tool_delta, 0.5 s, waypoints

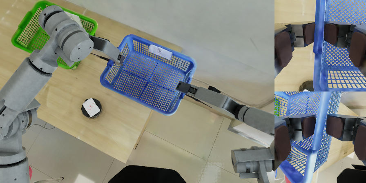R 141 882 292, -48 72 50, 72 65 -24, 16. L -136 883 427, 19 96 22, 91 -9 -41, 16. Camera 1712, -4 95 30, 100 4 0

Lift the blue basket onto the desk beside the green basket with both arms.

R499481525501501500499 L503468507501500502499
